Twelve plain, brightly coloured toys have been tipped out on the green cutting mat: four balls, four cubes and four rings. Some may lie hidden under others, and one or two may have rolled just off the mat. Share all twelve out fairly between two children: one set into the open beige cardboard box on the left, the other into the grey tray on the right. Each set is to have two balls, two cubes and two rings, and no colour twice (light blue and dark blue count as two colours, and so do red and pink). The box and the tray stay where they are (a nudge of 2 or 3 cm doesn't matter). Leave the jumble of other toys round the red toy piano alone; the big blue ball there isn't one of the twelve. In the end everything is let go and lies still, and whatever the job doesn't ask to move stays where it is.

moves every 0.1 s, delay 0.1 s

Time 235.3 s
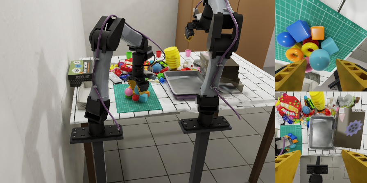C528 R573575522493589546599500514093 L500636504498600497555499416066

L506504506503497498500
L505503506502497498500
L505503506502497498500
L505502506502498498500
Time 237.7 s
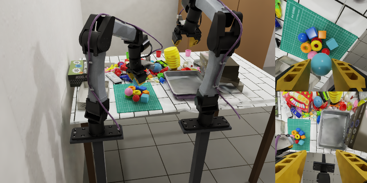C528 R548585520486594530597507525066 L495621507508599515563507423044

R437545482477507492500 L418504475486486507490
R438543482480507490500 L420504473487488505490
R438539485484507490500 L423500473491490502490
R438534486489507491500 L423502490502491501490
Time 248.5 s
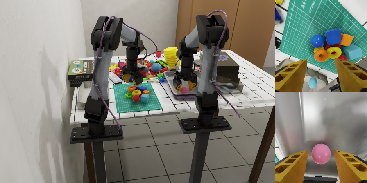C528 R562643519500600500597500523058 L494635520500600501567501426064

L499516498499500500500
L499512499
L499510499
L499509499
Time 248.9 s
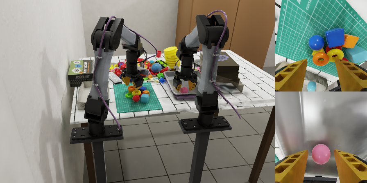C528 R562643519500600500597500523058 L493637519500600501567501426064

L499509499
L499508498
L499508498
L499507498
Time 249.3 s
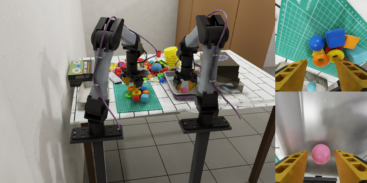C528 R562643519500600500597500523058 L493639519500600500567500426064

L499504499
L500502500
hold
hold
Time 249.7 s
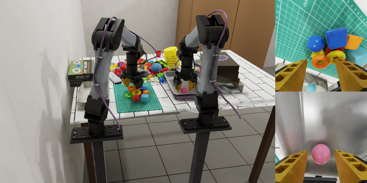C528 R562643519500600500597500523058 L493639519500600500567500426064

hold
hold
L500500499499500500460
L500500500499500500460
L500500500500500500460
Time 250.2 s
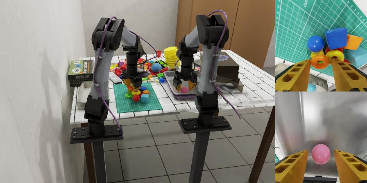C528 R562643519500600500597500523058 L494639519500600500567500426041

L499500500500500501460
L499500500500500501460
L499500500500500501460
R500487497504500501500 L499488501504501499490
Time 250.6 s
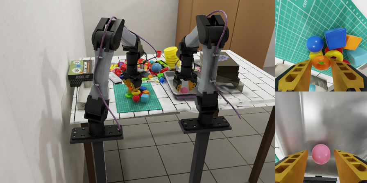C528 R562643519500600500597500523058 L494639519500600500567500426041

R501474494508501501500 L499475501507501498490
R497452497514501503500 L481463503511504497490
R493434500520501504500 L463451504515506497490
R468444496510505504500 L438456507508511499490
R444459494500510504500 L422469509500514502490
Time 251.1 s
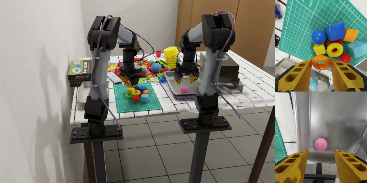C528 R561627520498599516598499522058 L485631520503600508565504424032

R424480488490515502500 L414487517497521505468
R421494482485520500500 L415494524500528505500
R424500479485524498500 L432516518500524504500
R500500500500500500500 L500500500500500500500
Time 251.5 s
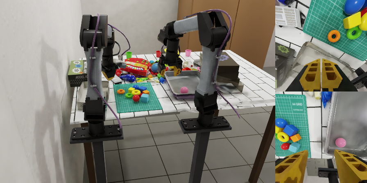C528 R531622518497600506599502516058 L455631526500600505555504417000

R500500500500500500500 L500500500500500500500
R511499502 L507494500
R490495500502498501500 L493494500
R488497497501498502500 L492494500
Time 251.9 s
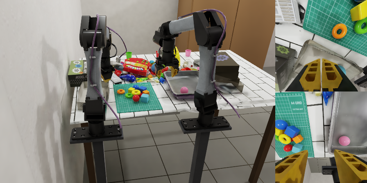C528 R535622519499600507599500516058 L457632526500600504556504417000

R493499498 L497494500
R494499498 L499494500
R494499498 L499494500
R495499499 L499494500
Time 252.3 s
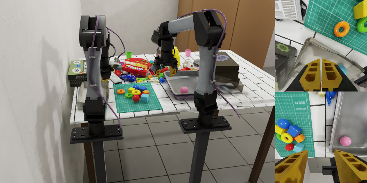C528 R534622519498600507599500516058 L457632526500600504555504417000

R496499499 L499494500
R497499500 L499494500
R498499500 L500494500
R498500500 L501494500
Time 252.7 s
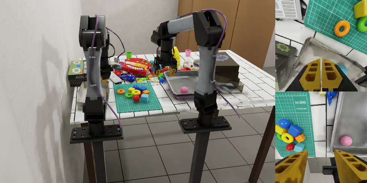C528 R534622519498600507599501516058 L456632526500600504555504417000

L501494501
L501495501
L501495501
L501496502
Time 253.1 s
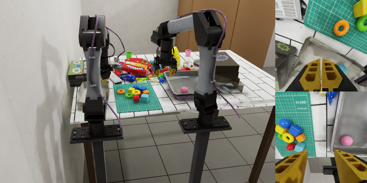C528 R534622518498600506599501515058 L456631526500600504555504417000

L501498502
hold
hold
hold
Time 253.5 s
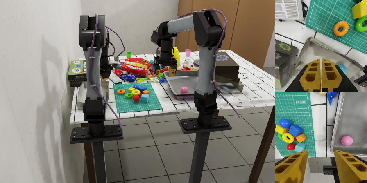C528 R534622518498600506599501515058 L457630526500600505555504417007

L503490500503500500540
L505479500507500500540
L527475495507512500540
L548476490504523501525
L558495493496529501517
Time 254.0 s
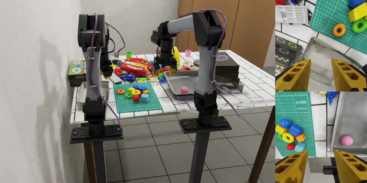C528 R534622518498600506599501515058 L461622527501599514549512414058

L556511499490530502505
L533523498488521502500
L515534490487513503500
L504531484488507503500
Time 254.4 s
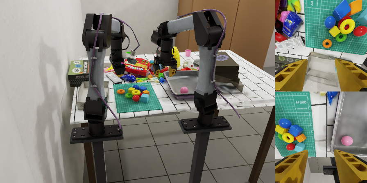C528 R534622518498600506599501515058 L476623527503600508525507403063

L501524486491504502500
L501521489492502502500
L501521490492502502500
L501520490493502502500
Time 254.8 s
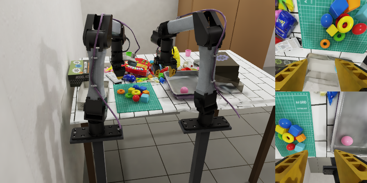C528 R534622518498600506599501515058 L476624526503600507524506403063

L501520491493502502500
L501518492494501502500
L501511496496501501500
L501504498
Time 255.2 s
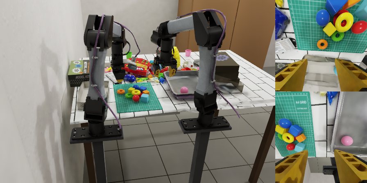C528 R534622518498600506599501515058 L476629523501600500522500403063

hold
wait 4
L505511511505500500500
L511522521509500500500
L512536516506500500500
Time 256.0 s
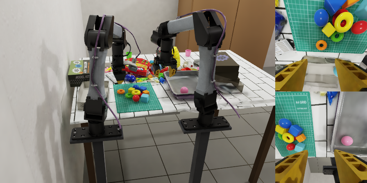C528 R534622518498600506599501515058 L477631524502600501521501402063

L509543509503500501500
L502538504501498501500
L499529503501497501500
L499517506503497501500
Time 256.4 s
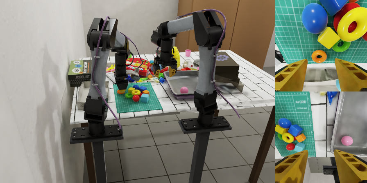C528 R534622518498600506599501515058 L479644522501600497518497402063

L499511506503497501500
L498507506503497501500
L499505506503497501500
L499503506502497501500
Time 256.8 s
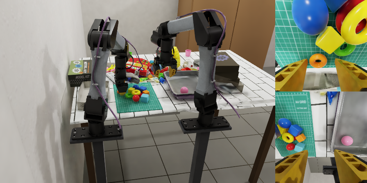C528 R534622518498600506599501515058 L479646522501600498518498402063

L499503506502497501500
L499502506502497501500
L499502506502497501500
L499501506502497501500
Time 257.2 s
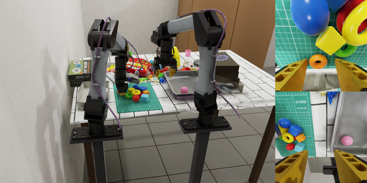C528 R534622518498600506599501515058 L479646522501600498519498402063

L499500505
L499500504
L499499504
L499499503
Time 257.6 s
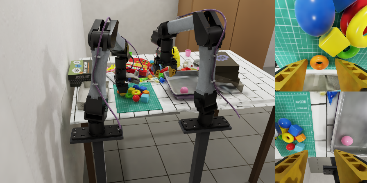C528 R534622518498600506599501515058 L479647523501600499521499402063

L500499502
L500499502
L500499502
L500499502
L500499502
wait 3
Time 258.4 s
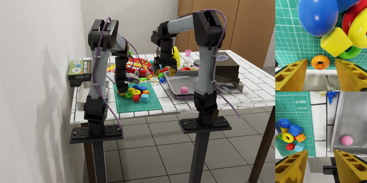C528 R534622518498600506599501515058 L479647523500600499521499402063

hold
L500499500501501500460
L500499500500501500460
L500499500500501500460
L500499499500501500460
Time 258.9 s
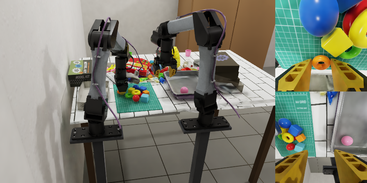C528 R534622518498600506599501515059 L479647523500600500521500402041

L500499499500500500460
L500499499500500500460
L500487499504500499490
L500475500507500498490
R492499499500501500505 L495457500512498497490
R484499498500503500505 L490441499516495496490
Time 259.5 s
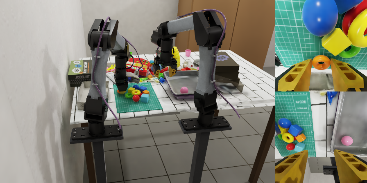C528 R533622518498600506599501516062 L479640525502600507522506403041

R468498496499507500500 L466449494506487499490
R456497496498512500500 L442465490492478501490
R443497497497516500500 L423489500490472500490
R441501493495519498500 L418502512496470499490
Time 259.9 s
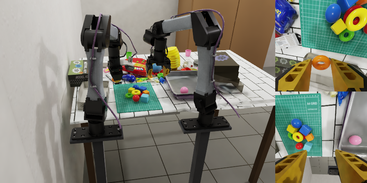C528 R516619517494599509599505511063 L461628528501599512542511410041

R442504489493522497500 L441529499495478499490
R445506488492524496500 L465547487492485499490
R455513492493522497500 L487548483492493499490
R464520496495519497500 L498545482493497499490
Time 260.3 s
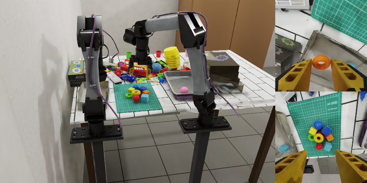C528 R498618515493599508600507498063 L449638526499600505555504416041

R486526494494514495500 L500530488496498499490
R499527494494510493500 L500520492498497499490
R504521497495506494500 L500513495498498499490
R505519498495504495500 L499510494498498499490
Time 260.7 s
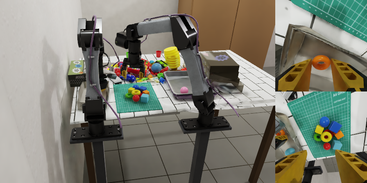C528 R494622513495600506599506488063 L449644524499600502555502416041

R504518498496503495500 L499509493498498499490
R504517498496503495500 L500508493498498499490
R503516499496503495500 L500508493498498499490
R503516499496502495500 L500507493498498499490
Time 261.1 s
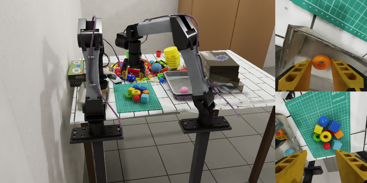C528 R494624513497600504599504487063 L449645524499600502555502416041

R503514499497502496500 L500506494498498499490
R502508499498501497500 L499504497
R502501500 L499502499
hold
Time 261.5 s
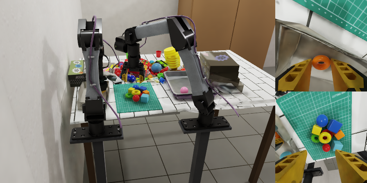C528 R494627513499600503599501486063 L449646523500600500556501417041

hold
hold
hold
hold
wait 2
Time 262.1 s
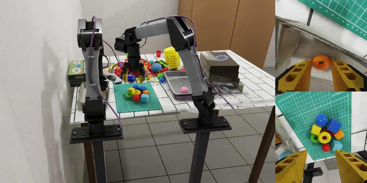C528 R495627512500600502599500486063 L449646522500600500556500417041

hold
hold
hold
hold
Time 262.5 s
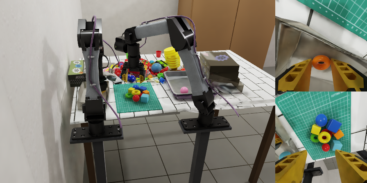C528 R495627512500600502599500486063 L449646523500600500556500417041

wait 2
R496510507502501504500 L500500499500500500517
R491521513504501506500 L500500499500500500517
R498535509503501504500 L500500499500500500516
R506545505500502501500
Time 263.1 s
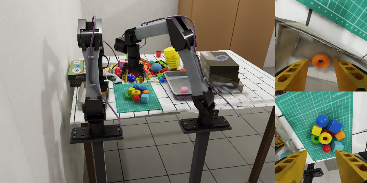C528 R494630513499600503599502485063 L449646522500600500556500417057

R507541502
R504533503500501501500
R500522503501500502500
R499516503501500502500
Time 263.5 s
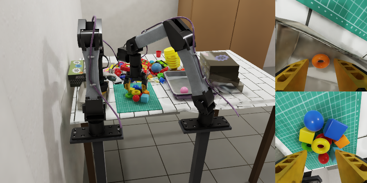C528 R498640512502600500599498484063 L449646522500600500556500417057

R499512502
R500510502
R500509502
R500508502
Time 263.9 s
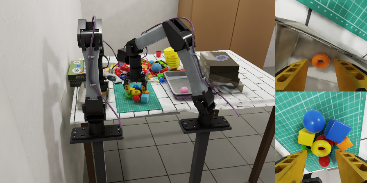C528 R498641512502600500599498484063 L449646522500600500556500417057

R500508502
R501508501
R500507502
R499504502
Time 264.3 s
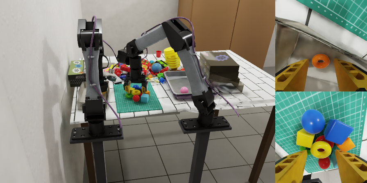C528 R498643512502600500599498484063 L449646522500600500556500417057

R498501502
hold
hold
hold
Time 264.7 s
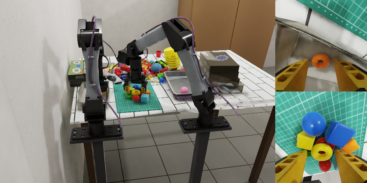C528 R497643513500600501599500484063 L449646522500600500556500417057

hold
hold
R501500499499500500460
R501500499499500500460
R501500499500500500460
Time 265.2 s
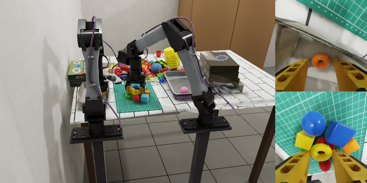C528 R497643513500600501599500484046 L449646522500600500556500417057

R501500499500500499460
R501499499500500500460
R500486500503500503490 L500487499503500501500
R499472500505499506490 L500474498506500501500
R512456505508500509490 L501452498511500502500
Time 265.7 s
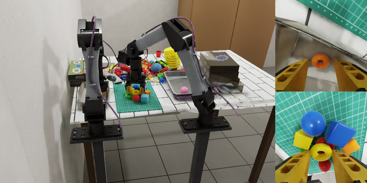C528 R498643512500600501599501484046 L449643522500600503556502417057

R523441512511500512490 L501435500515501503500
R546447523509501508490 L521437500508512502500
R563462531505500502490 L541447499499524502500
R576482531499498495490 L564467500491538502500
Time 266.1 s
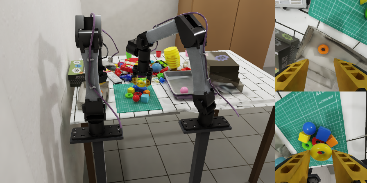C528 R513630521493599509597509480046 L455624524500599516547514413057

R582494525494496492490 L577482495487547503500
R582493520493494493490 L580496490484551505500
R580492520493493494490 L579502487484552505500
R577493529498491497490 L577499490489553505500
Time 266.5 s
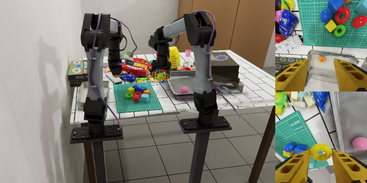C528 R537630530498600504597502477046 L479621525502600507505506400057

R574495541504489499490 L576497491493553504500
R560514538505490499490 L569502497497547503500
R546532531505493499490 L562510503500540501500
R523539515502494499490 L536519497498526502500
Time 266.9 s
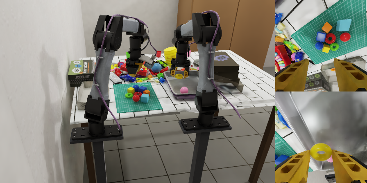C528 R562637539499600502598501479046 L505622524503600504455505411057

R508540502500494499490 L517524491495516503500
R500527499500496499490 L506517493496509503500
R499516501501497500490 L503513495496506503500
R498506506502498500490 L503510498497504502500
